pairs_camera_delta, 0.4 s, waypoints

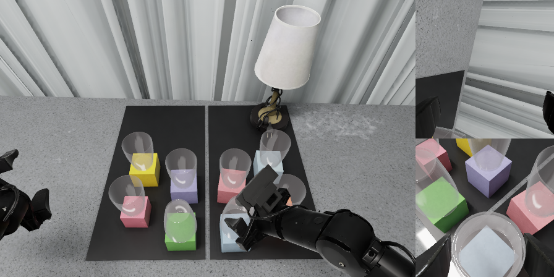R 69 152 561, -53 8 85, 67 -57 47, 64. L -363 76 533, -20 -50 84, -24 -81 -54, 99. Camera 699, 0 -63 -77

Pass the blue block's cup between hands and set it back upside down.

R: position x=+0 y=+6 z=+7 rotation rx=-0.4 ry=+0.2 rz=+0.3 grip=-5 | L: position x=-1 y=+1 z=+1 grip=+1
